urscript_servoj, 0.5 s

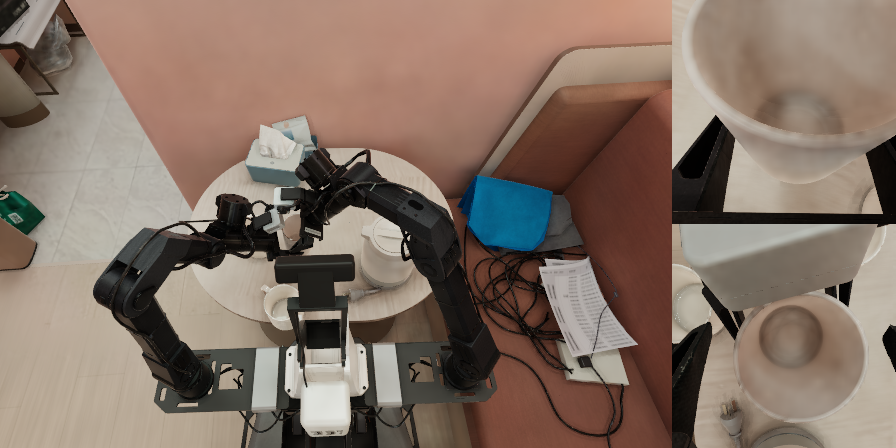R joints 48 123 -119 54 19 -35, 278 64 225, 5 59 -80, 100 -4 4, 100. L joints -26 99 -39 -21 -43 34, 278 68 162, 21 -86 -46, -98 -21 -3, 71. Camera -162 -13 963, 52 -2 -86, -3 -100 0
servoj([0.8381, 2.1460, -2.0785, 0.9380, 0.3369, -0.6138]) # right
rq_move(2) # right
servoj([-0.4572, 1.7255, -0.6764, -0.3710, -0.7487, 0.5920]) # left
rq_move(77) # left

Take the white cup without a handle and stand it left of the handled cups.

servoj([0.8170, 2.1101, -2.0456, 0.9540, 0.3432, -0.6269]) # right
rq_move(0) # right
servoj([-0.4572, 1.7217, -0.6764, -0.3710, -0.7516, 0.5920]) # left
rq_move(110) # left
